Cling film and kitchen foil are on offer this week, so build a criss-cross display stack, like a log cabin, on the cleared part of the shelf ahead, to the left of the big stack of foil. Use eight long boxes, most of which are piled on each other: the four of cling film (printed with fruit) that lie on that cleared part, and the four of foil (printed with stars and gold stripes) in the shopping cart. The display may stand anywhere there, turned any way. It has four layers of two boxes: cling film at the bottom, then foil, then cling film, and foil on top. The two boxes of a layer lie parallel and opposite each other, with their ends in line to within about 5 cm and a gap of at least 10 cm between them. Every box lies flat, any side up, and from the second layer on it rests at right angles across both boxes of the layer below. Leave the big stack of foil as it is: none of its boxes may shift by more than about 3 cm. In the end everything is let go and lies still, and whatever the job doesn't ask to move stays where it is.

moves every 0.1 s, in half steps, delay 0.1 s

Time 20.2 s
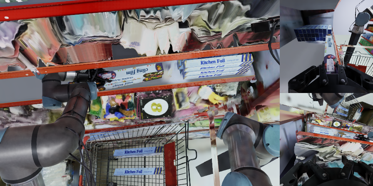C569 R596675374478585548405493468087 L468792384583554514518499402038

hold
hold
hold
hold
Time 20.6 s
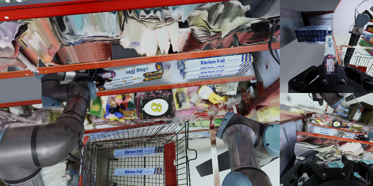C569 R596675374478585548405493468087 L468791384584553515518499402038

hold
hold
hold
hold
hold
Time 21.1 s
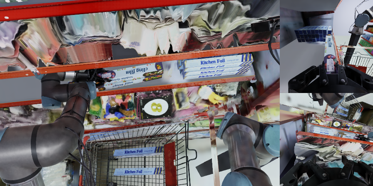C569 R596675374478585548405493468087 L468792384584553515518499402038

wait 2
L499500504500492502490
L497500510500482502490
L491500519500468502490
L488498525500456500490
L485498532500446500490
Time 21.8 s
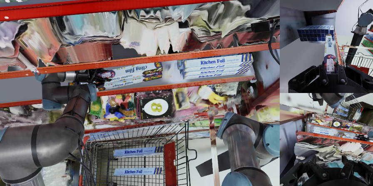C569 R596675374478585548405493468087 L467792385582553520524500403038

L483500534500438500490
L481498536500434500490
L480498538500432500490
L478498537500432498490
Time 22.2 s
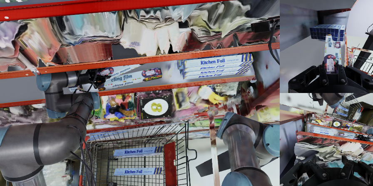C569 R596675374478585548405493468087 L465792389574554539547500412038

L478498537500432498490
L478498537500432498490
L478498537498432498490
L478498537498432498490
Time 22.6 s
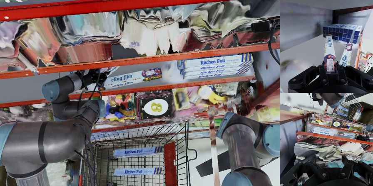C569 R596675374478585548405493468087 L462792394560554559570500428038

L478496537500432500490
L476494537500432500490
L477492535500432500490
L477492535500432500490
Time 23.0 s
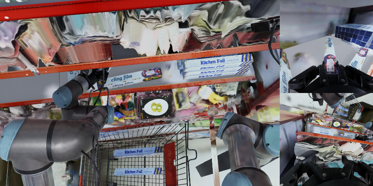C569 R596675374478585548405493468087 L460793399541555573587500451038

L477492535500432500490
L477492535500434500490
L477494535502434500490
L477496533502434500490
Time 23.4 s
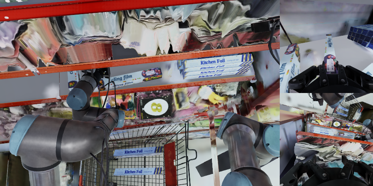C569 R596675374478585548405493468087 L457793403519556581597500478038

L479498531500436500490
L484510526500450500490
L489524519498462500490
L492536511498474500490
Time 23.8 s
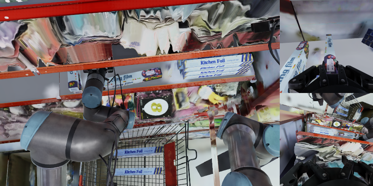C569 R596675374478585548405493468087 L454793407497555583600500503038

L495538507498484500490
L497542504496490499490
L500544502496494499490
L500546502
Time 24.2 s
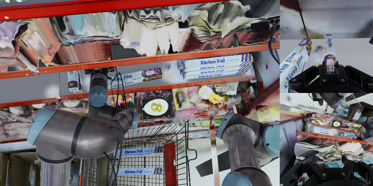C569 R596675374478585548405493468087 L453797408490556582599500512038

L500546502
L500540502
L500534500
L500526500
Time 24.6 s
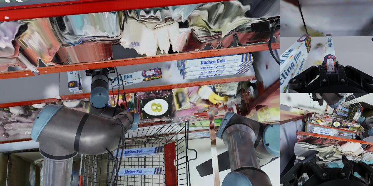C569 R596675374478585548405493468087 L453802408490557581599500513038

L500522500
L500514500
L502508500
L502504500498500500533
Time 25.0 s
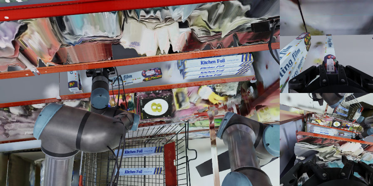C569 R596675374478585548405493468087 L453805408490557581599500513038

L502500500498500500533
L502500500498500500533
L500498500500500500533
L500494500500500500533
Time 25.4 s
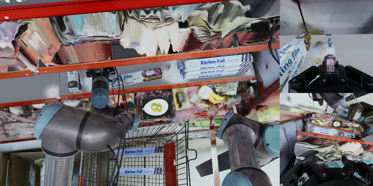C569 R596675374478585548405493468087 L453806408490558581599500513045

L500494502500500500518
L501482490502500500500
L503470480
L506442460506500501500
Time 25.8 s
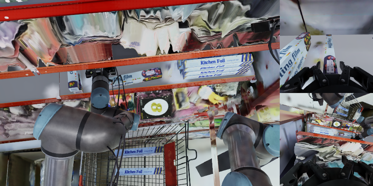C569 R596675374478585548405493468087 L453805408490558581599500513070

L506418444510500501500
L505428452508500501500
L503448464506500501500
L501470478
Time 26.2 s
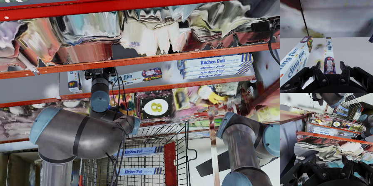C569 R596675374478585548405493468087 L454797403489555583599500513070

L502484488
L501492494
L500496498
hold
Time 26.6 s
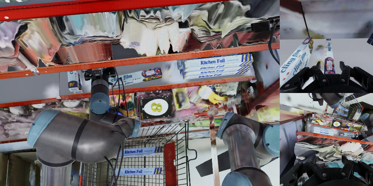C569 R596675374478585548405493468087 L454794401489555583599500513070

hold
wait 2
L506502499500508500492
L513504496500516500492
L523504491500530500492
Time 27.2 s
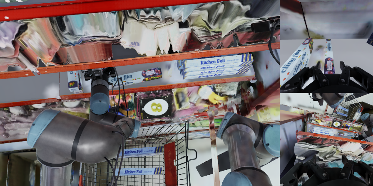C569 R596675374478585548405493468087 L455794401490554583599500512070

L532506486500542500490
L539508483500552500495
L543510480500558500500
L535508485500546500500
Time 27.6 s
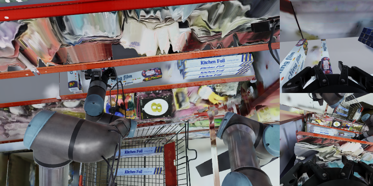C569 R596675374478585548405493468087 L458794400503554584600500496062

L537508483500548500500
L539508483500548500500
L530506486500540500500
L535506485500544500500
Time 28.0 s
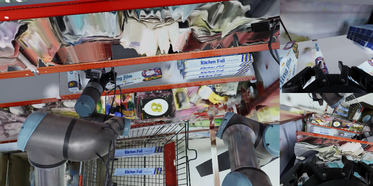C569 R596675374478585548405493468087 L463795398521554582597500476062

L537506483500546500500
L530506486500538500500
L533506484500542500500
L535508485500546500500
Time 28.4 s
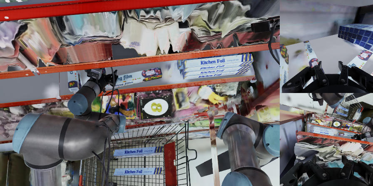C569 R596675374478585548405493468087 L467795396535554577591500459062

L528508488500538500500
L532508486500544500500
L535508483500546498500
L528506486500538498500
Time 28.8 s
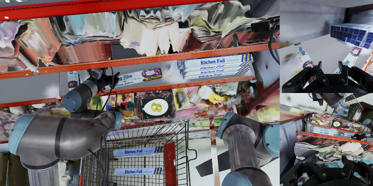C569 R596675374478585548405493468087 L471796394548554569582500443062

L531506484500542498500
L531506484500542500500
L528506486500540500500
L530506486500540500500
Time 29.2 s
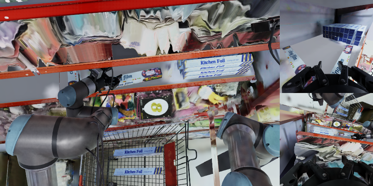C569 R596675374478585548405493468087 L475796393559554560571500430062

L528506486500538500500
L528506488500536500500
L524506489500530500500
L522506489500530498500
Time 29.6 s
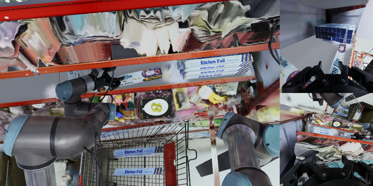C569 R596675374478585548405493468087 L479796391568554550559500419062

L520506491500528498500
L518504490500526498500
L518504490500524500500
L515504492500522500500
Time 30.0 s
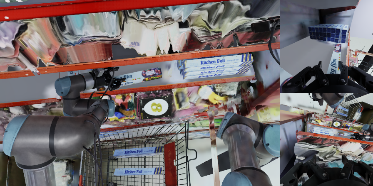C569 R596675374478585548405493468087 L481797390574553542549500413062

L513504492500518500500
L511504494500518500500
L511504494500516500500
L511504495500516500500
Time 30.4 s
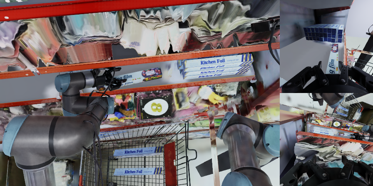C569 R596675374478585548405493468087 L483797389577553535542500409062

L509504495500514500500
L509504495500512500500
L507504495500512500500
L507504495500510500500
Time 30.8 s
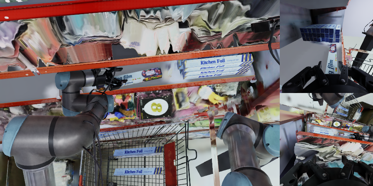C569 R596675374478585548405493468087 L485797388579553531536500407062

L507504497500510500500
L507504497500510500500
L507504497500510500500
L508504497498512500500
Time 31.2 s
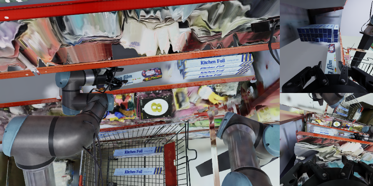C569 R596675374478585548405493468087 L485797388580553527532501405062

L507504497498508500500
L505500497498512500500
L502496498500516500500
L502496498500514500500
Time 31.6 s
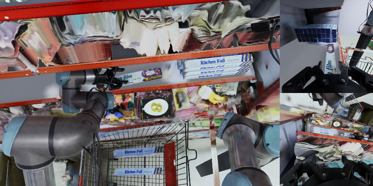C569 R596675374478585548405493468087 L486797387581553524528500404062

L500496500500510500500
L500494500500506498500
hold
hold
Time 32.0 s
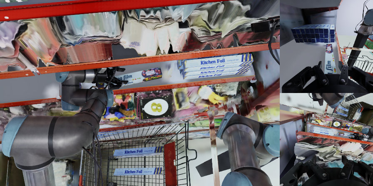C569 R596675374478585548405493468087 L487797387582553520523500403062

hold
hold
hold
hold
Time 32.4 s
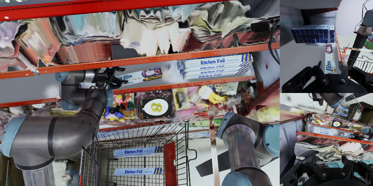C569 R596675374478585548405493468087 L486797387583553519523500403062

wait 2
L508512501499500504500
L516520502499500508500
L521526505499500510500
L522524503499500508500
L520522503497500508500
L520520503497500508500
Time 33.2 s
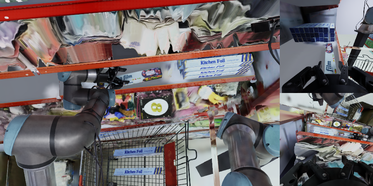C569 R596675374478585548405493468087 L488799388581555519523500403062

L514520502497500508500
L510520501497500508500
L506520501499500508500
L504520501499500508500
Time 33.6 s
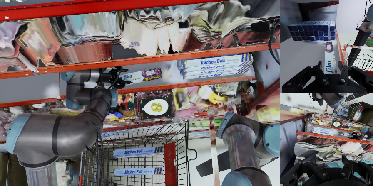C569 R596675374478585548405493468087 L490801388579558519523500403062

L502522500499500508500
L502522500497500508500
L500522498497500508500
L500522498497500508500
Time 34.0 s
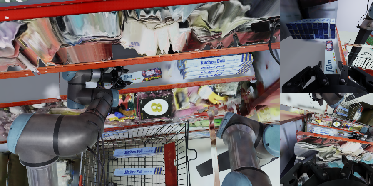C569 R596675374478585548405493468087 L490803388578560518523500403062

L500518498
L502518500
L502518500499500506500
L502516500
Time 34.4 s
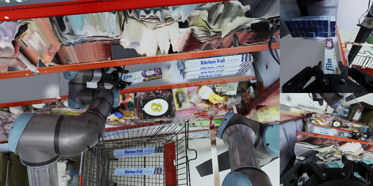C569 R596675374478585548405493468087 L490805388576563518523500403062

L502510500499500504460
L502506498499500504460
L500504498500500502460
L500502498
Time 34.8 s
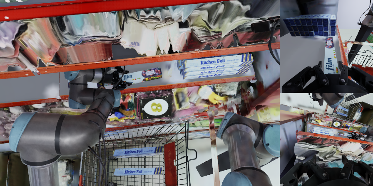C569 R596675374478585548405493468087 L490807388575564518523500403059

L500500498500500500460
L500498498500500500460
L502484500500500498460
L502470502501500496461
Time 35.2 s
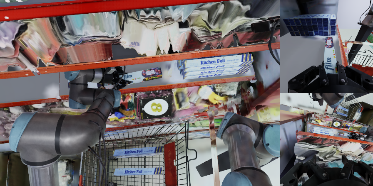C569 R596675374478585548405493468087 L490807388575564518523500403039

L502470502501500496461
L499474504
L499482504
L499488504
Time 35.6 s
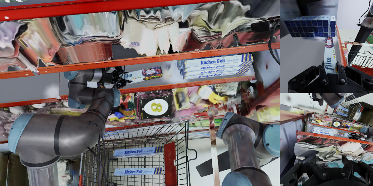C569 R596675374478585548405493468087 L490804388575563518523500403039

L500492502
L500494502
L500494502
hold
